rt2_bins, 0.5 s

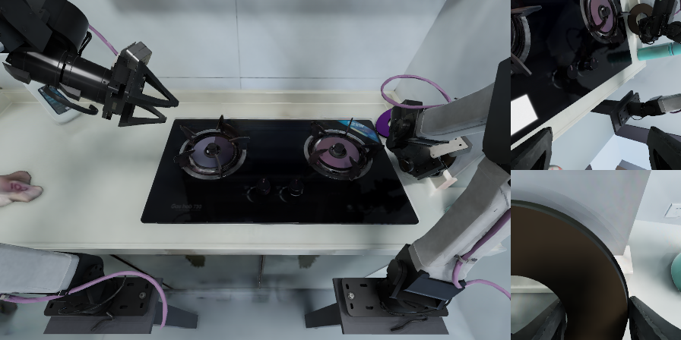R 311 -511 57, 2 -82 -58, -100 -3 0, 43. L 271 153 281, 14 -79 -59, -26 -61 75, 63. Camera -63 -15 544, 60 0 -80, 0 -100 0

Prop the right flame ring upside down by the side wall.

0 124 133 115 151 135 130 39 129 128 129 128 127 128 74
